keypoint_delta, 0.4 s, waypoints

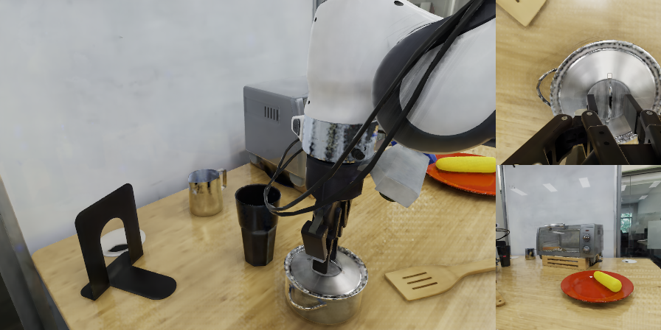R 107 321 382, 0 100 0, -54 0 -84, 32. Camera 396, -1 41 91, 100 2 0

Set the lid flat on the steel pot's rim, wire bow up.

R500439500506501511492501490
